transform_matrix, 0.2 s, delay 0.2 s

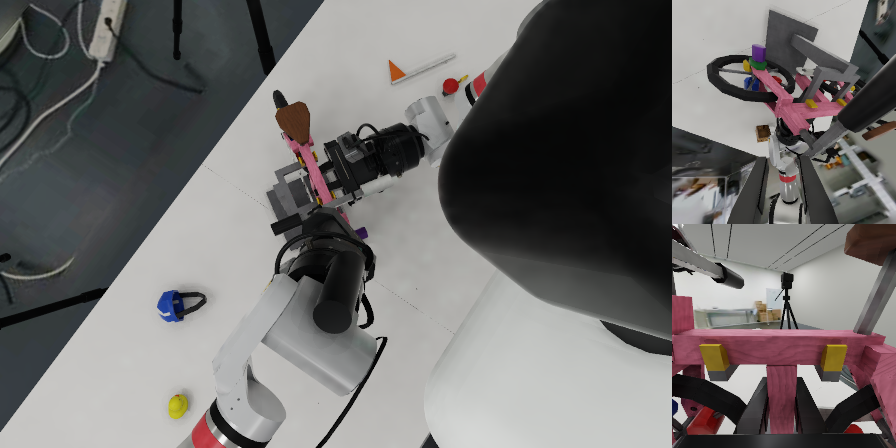R 325 -35 171, 53 85 0, 85 -53 0, 22. L 227 24 294, 21 -43 -88, 92 -20 32, 31. Camera 187 109 928, 9 -13 -99, -82 -57 0
right matrix: -0.003 0.850 0.526 0.325 -0.003 -0.526 0.850 -0.035 1.000 0.001 0.005 0.171; gripper: 0.022
left matrix: 0.318 0.925 0.210 0.227 0.878 -0.204 -0.432 0.024 -0.357 0.322 -0.877 0.294; gripper: 0.031

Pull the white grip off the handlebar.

right matrix: -0.004 0.850 0.526 0.326 -0.004 -0.526 0.850 -0.035 1.000 0.001 0.005 0.171; gripper: 0.000
left matrix: 0.388 0.915 0.107 0.227 0.893 -0.345 -0.291 -0.011 -0.229 0.208 -0.951 0.313; gripper: 0.032
